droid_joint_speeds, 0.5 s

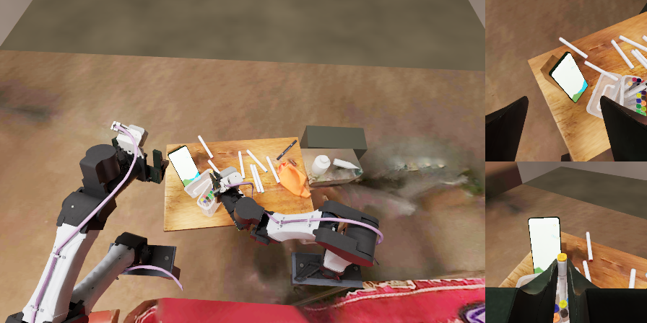R joints 72 95 38 61 37 0, 232 77 201, 81 58 7, 58 -81 -5, 9. L joints -13 40 54 -38 4 2, 239 243 280, 87 -28 -41, -30 -95 0, 83. Camera -116 -26 954, 47 2 -88, 5 -100 1

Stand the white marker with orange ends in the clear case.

[0.01, 0.09, -0.03, 0.13, 0.01, 0.00, 1.00, -0.01, 0.00, 0.00, 0.00, -0.01, 0.00, 0.04]
